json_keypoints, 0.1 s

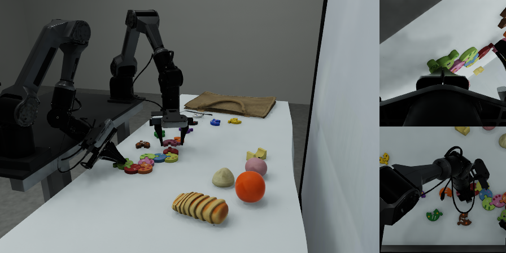R 185 -121 23, 76 22 -62, 21 80 55, 0. L 290 46 30, 0 0 -100, 93 37 0, 61. Camera 627 -930 459, -25 91 -34, 96 27 0
{"right": {"points": [94.6, -147.3, 97.0, 183.2, -128.6, 17.6, 187.5, -112.5, 28.7]}, "left": {"points": [290.5, 45.4, 150.2, 327.9, 60.7, 30.2, 252.7, 30.8, 30.3]}}

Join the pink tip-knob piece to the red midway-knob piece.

{"right": {"points": [93.9, -146.7, 96.1, 180.4, -129.5, 14.0, 185.1, -113.3, 24.8]}, "left": {"points": [289.5, 43.4, 148.5, 308.1, 51.2, 28.5, 270.5, 36.3, 28.5]}}
